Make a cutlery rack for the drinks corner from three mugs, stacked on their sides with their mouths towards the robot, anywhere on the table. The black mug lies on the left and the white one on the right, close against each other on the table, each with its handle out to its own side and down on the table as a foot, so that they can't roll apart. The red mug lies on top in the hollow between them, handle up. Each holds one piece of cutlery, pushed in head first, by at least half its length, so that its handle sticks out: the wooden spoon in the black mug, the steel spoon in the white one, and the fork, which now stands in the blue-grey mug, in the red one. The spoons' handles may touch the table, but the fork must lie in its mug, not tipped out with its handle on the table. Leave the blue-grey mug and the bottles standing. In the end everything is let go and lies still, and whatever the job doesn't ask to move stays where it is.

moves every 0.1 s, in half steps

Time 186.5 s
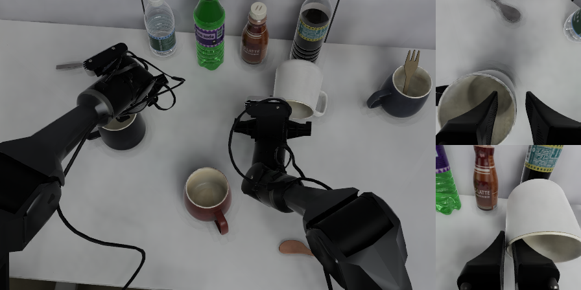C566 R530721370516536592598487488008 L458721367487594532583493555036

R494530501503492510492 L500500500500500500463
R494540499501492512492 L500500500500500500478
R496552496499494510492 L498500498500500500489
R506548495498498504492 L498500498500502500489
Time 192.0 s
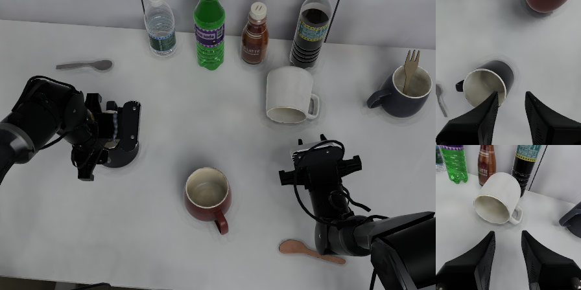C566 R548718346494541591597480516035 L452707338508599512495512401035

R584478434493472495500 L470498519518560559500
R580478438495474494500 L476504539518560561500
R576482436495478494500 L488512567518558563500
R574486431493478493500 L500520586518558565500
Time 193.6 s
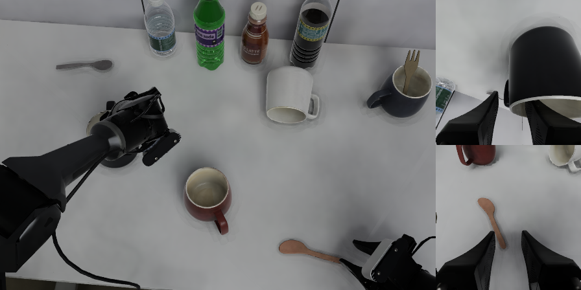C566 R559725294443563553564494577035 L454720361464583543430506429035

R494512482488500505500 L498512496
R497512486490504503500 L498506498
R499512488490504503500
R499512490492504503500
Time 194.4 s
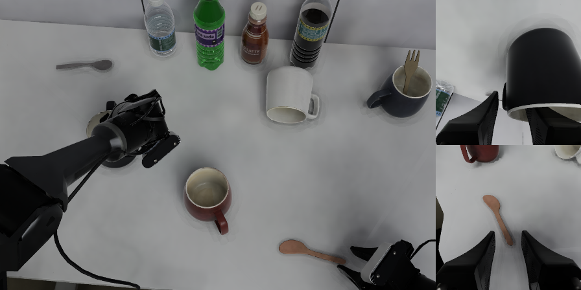C566 R558726292442564550565499576035 L454721360464583543429505430035

hold
hold
L506498497500508500500
L509498493500514500500
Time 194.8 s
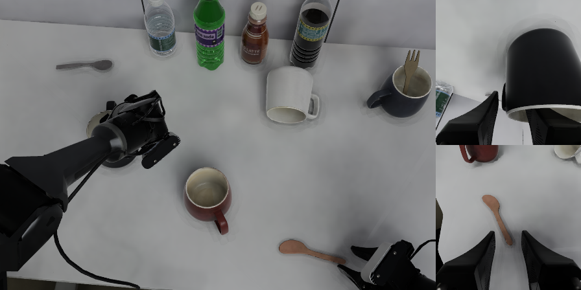C566 R559726292442564551565499576035 L454722360464583543428504430035

L511496493500516500500
L514488495502516498500
L510484499504510498500
L506486501504506498500
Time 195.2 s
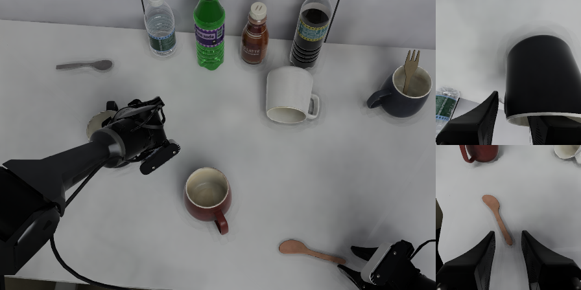C566 R559726292442564551565499576035 L456723359467583545424505436035

L502488502
L502488502
L500486502
L502486502
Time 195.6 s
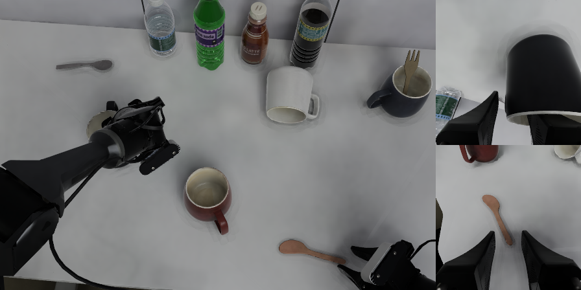C566 R559726292442564551565499576035 L456722359468583545423505436035

L502490502
L500494502
hold
hold
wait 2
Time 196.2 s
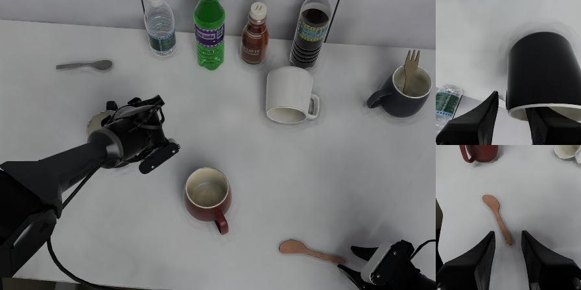C566 R559726292442564551565499576035 L456721359468583546423506437035

L500500500500500500464
L500500500500500500464
L500500500500500500479
L498502498498500500492
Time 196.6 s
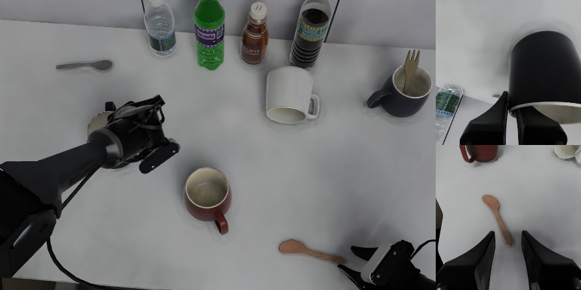C566 R559726292442564551565499576035 L456721359469583546423506437008

L498502498498500500492
L498502500498500500492
L502472500504494498492
L506440501508488495492
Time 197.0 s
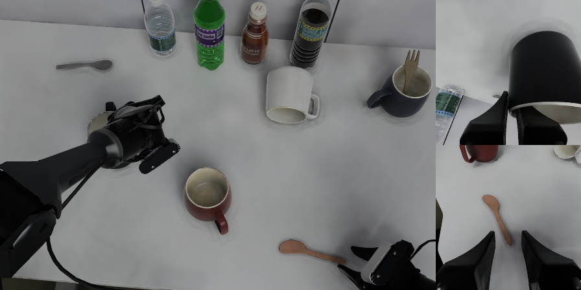C566 R559726292442564551565499576035 L456721359469583546423506436008

L518426502520470482492
L529416507535454470492
L539424510546442457492
L543434512548440453492
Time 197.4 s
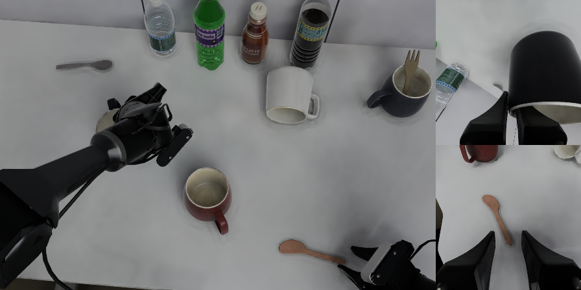C566 R559726292442564551565499576035 L460713358470581550438523425008

L544438514550442451492
L544438516552442451492
L544438516551444447492
L546438514551446445492
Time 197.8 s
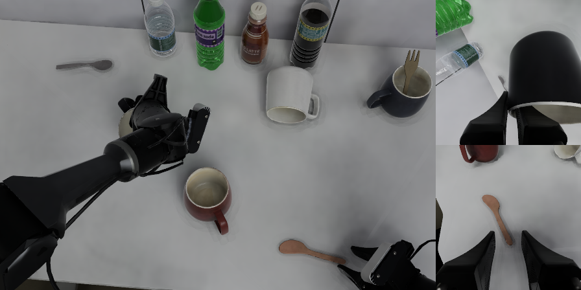C566 R559726292442564551565499576035 L468707359473575560478556420008

L548442514551448441492
L550442515550448439492
L554446519548450435492
L556454521548450433492
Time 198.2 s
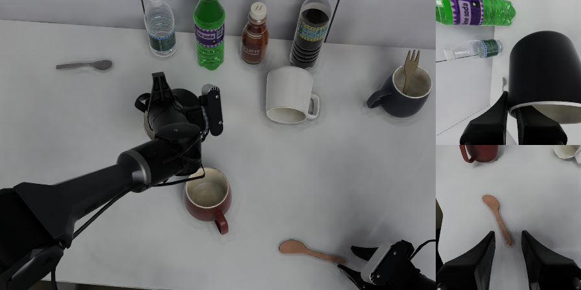C566 R559726292442564551565499576035 L475702360476569569514572433008

L558466522546452433492
L559474524544454431492
L561486530543454430492
L566494536543454428492
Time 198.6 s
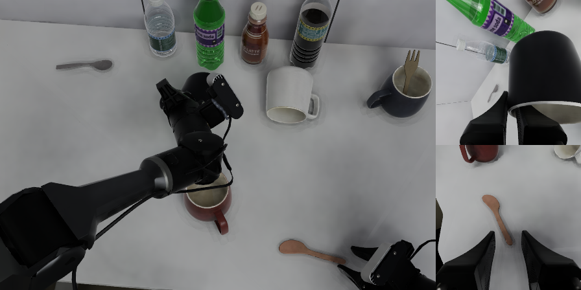C566 R559726292442564551565499576035 L485703363481561577558570459008

L569512544541454428492
L569528548541456428492
L561538546538460434492
L552542543534462438492
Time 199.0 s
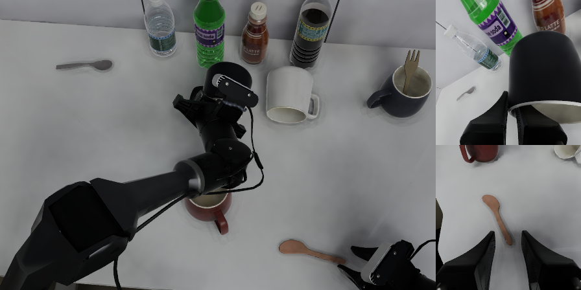C566 R559726292442564551565499576035 L495714369482554582586550486008

L538528537529470451492
L529512529526476459492
L518488520522484474492
L511470515519490484492
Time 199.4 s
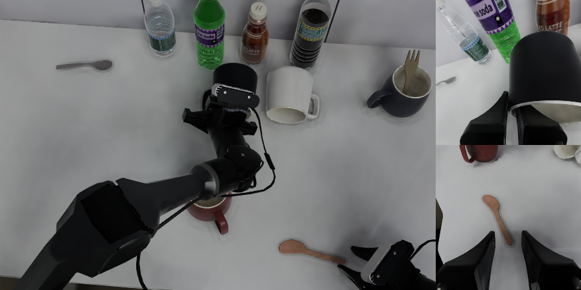C566 R559726292442564551565499576035 L498723371482552584594535499008

L507460511515494491492
L505456512513494493492
L503458512513494493492
L503458512513494493492
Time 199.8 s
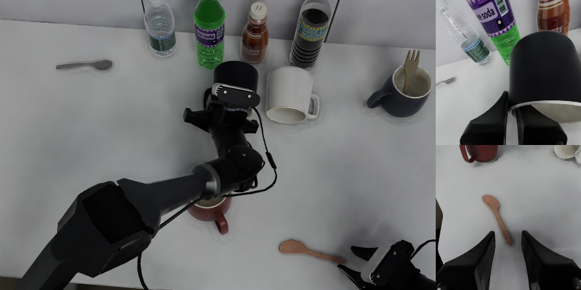C566 R559726292442564551565499576035 L498722372481550584594534500008

L503466508510496495492
L503476506506498495492
L502484504
L502488502
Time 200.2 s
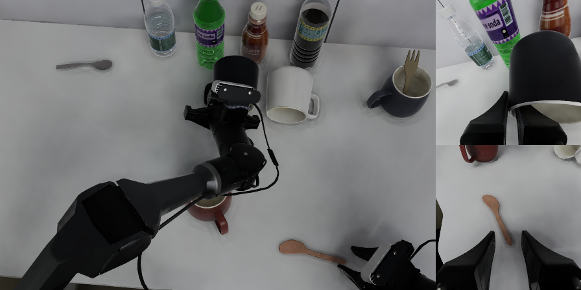C566 R559726292442564551565499576035 L499719373481548586595532503008

L502492502
L500496500
hold
hold
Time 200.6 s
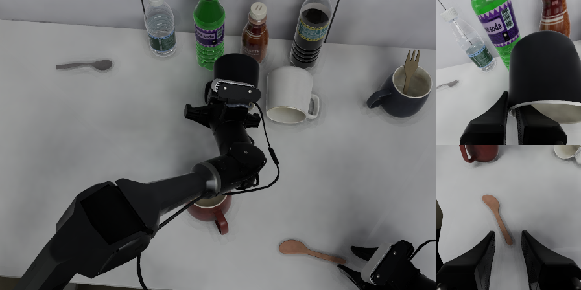C566 R559726292442564551565499576035 L499718373481547586595531504008

hold
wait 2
L510520499503498508492
L518536500507498513492
L524546500507498513492
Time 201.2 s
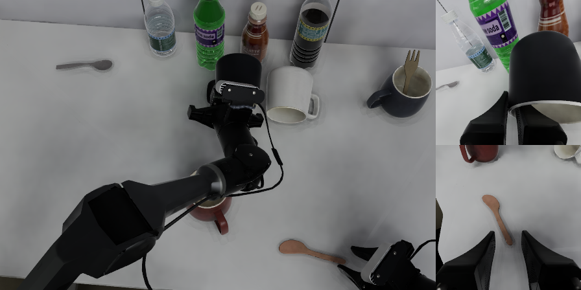C566 R559726292442564551565499576035 L501719373479544587594533505008

L524554496505498514492
L518548496503498510492
L512534497501498506492
L506522499
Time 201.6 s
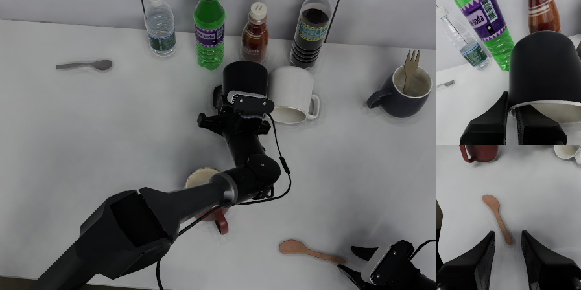C566 R559726292442564551565499576035 L504724373477541588593536507008

L502522498
L500522498
L500522496
L500522496
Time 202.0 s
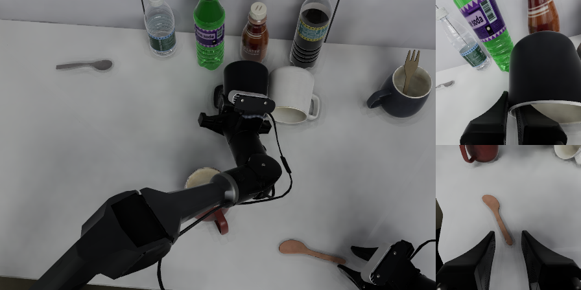C566 R559726292442564551565499576035 L504724373477541588593536507008

L500522496
L500520496
L500518496
L498518496
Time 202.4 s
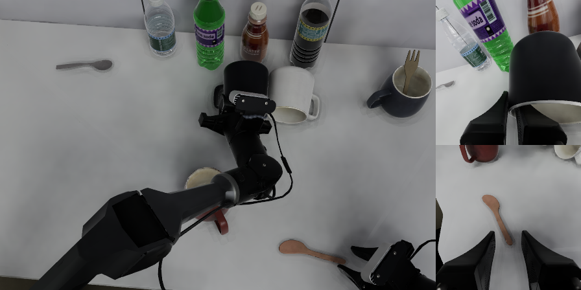C566 R559726292442564551565499576035 L504724373477540589593537507008

L498516496
L500516496
L498516498
L500514498
L500514498
L500512498
L500512498
L500512498
L500510498
L500510498
L500510498
L500508498
L498508498
L500508498
L500508498
L500506498
L500506498
L498506498
L498506498
L498504498
L498504498
L498504500
L498504500
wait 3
L498502500500500500528
L498502500500500500528
L498496502502500502520
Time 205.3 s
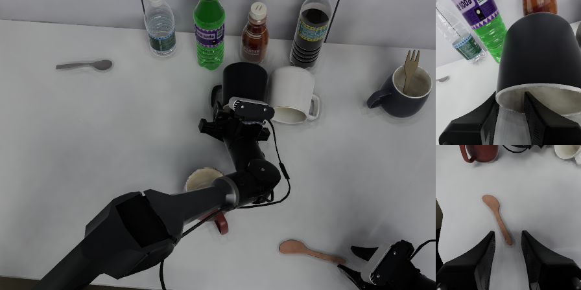C566 R559726292442564551565499576035 L504730372477543587592538505032

L501468508506498501500
L501466508506498499500
L501468508
L501470508506498499500
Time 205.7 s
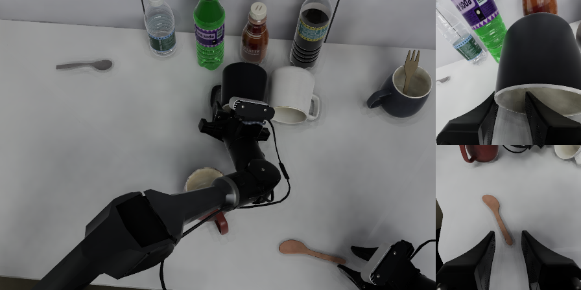C566 R559726292442564551565499576035 L504730372477543587592539506034

L508456477504500500500
L517446446
L518436414488512521500
L516434396476524541500
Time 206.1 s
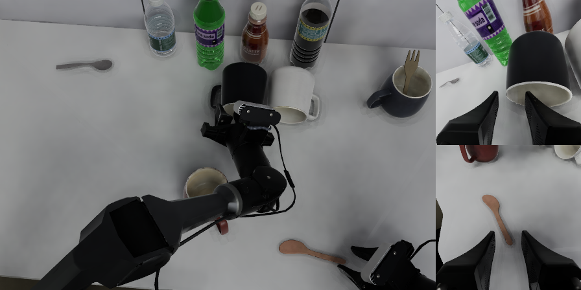C566 R559726292442564551565499576035 L506721364477543587590543502034

L503442401465534558500
L492452416462538562500
L485464431462540562500
L484474437460542562500
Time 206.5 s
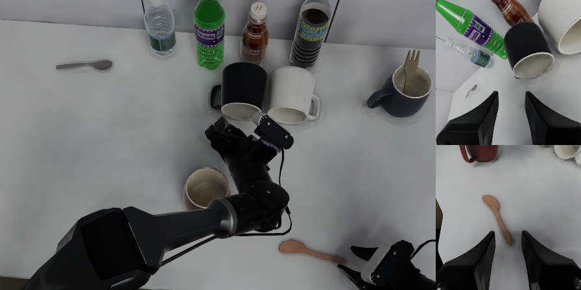C566 R559726292442564551565499576035 L505712351478553582568568474034

L486480443460546562500
L489484445460550560500
L493486448459552558500
L497488450459554554500
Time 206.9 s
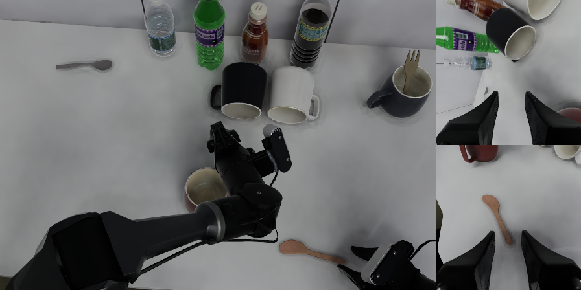C566 R559726292442564551565499576035 L503709345478562576537577448034

L501490452461558552500
L501492452461562550500
L506494453462564548500
L508494455462566544500
